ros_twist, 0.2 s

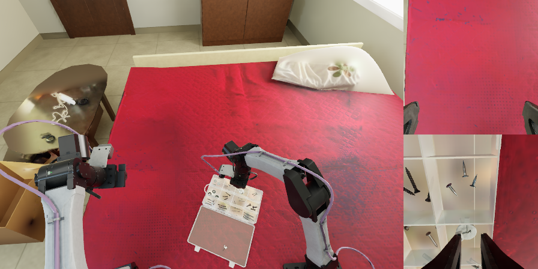R 347 -106 52, 0 0 -100, 90 -43 0, 16. L 273 353 317, 46 -1 -89, 0 -100 1, 90. Camera -67 56 907, 64 -1 -76, -6 -100 -3

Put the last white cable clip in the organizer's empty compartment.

right_twist: {linear: {x: -0.119, y: 0.048, z: 0.054}, angular: {x: 0.01, y: -0.01, z: 0.55}}
right_gripper: {position: 0.017}
left_twist: {linear: {x: 0.000, y: 0.000, z: 0.000}, angular: {x: 0.00, y: 0.00, z: 0.00}}
left_gripper: {position: 0.090}
